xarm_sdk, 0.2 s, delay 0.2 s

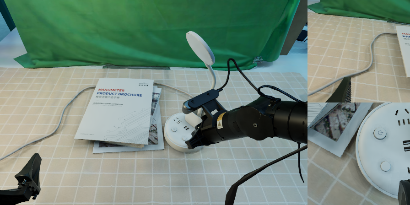R 305 -95 79, 41 28 -87, 57 -82 0, 0. L 180 312 142, 97 8 -24, 11 -99 11, 100. Camera 7 32 514, 69 -2 -72, 1 -100 3
right.set_servo_cartesian([305.3, -94.8, 79.5, 179.9, -29.4, 34.5])
right.set_gripper_position(0)
left.set_servo_cartesian([179.9, 312.1, 142.0, 155.4, -74.8, 30.3])
left.set_gripper_position(850)

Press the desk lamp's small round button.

right.set_servo_cartesian([311.4, -86.1, 75.1, 179.7, -29.0, 35.5])
